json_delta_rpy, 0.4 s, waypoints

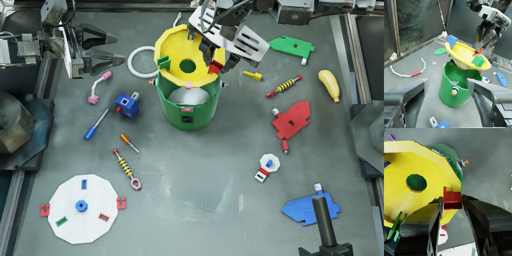R 71 -30 217, 9 13 -99, -49 -86 -15, 24. L 111 179 218, 30 -91 -28, -89 -37 25, 63. Camera -374 3 836, 44 2 -90, 3 -100 -1

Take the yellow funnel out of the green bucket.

{"right": {"position": {"x": 1.5, "y": -5.8, "z": 13.3}, "rotation": {"roll": 15.8, "pitch": -10.0, "yaw": 5.4}, "grip": 0.00}, "left": {"position": {"x": 0.1, "y": -0.3, "z": 0.1}, "rotation": {"roll": 0.0, "pitch": -0.1, "yaw": 0.0}}}
